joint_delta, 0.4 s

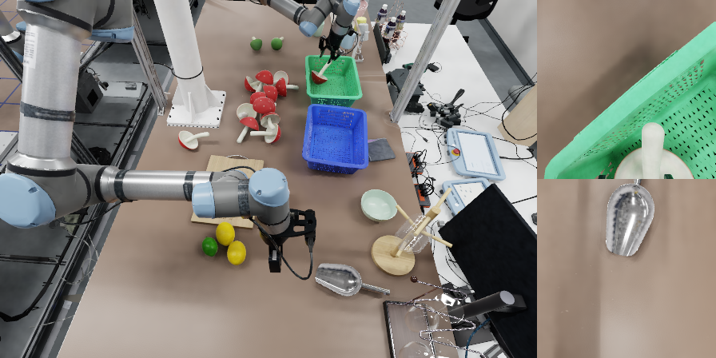R joints 92 -101 103 -86 131 4, 435 -834 237, 10 -6 -99, -1 -100 5, 88. L joints -54 -140 -68 -75 -126 -87, 642 288 130, -21 16 -97, 75 -61 -26, 52. Camera 420 -1130 1011, -3 57 -82, 100 6 1

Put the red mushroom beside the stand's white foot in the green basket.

L498510485499502503501
